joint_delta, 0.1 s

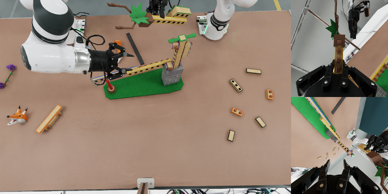R joints 14 13 15 -94 56 108 129, 492 -37 435, -28 78 -56, -77 16 61, 51. L joints -39 -16 -44 -132 75 102 -63, 303 89 475, 98 10 -14, -6 -58 -82, 31. Camera 867 30 1046, -34 -1 -94, 2 100 -2

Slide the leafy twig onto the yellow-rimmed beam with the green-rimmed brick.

R500500500500500500500499 L479448497419513504600469
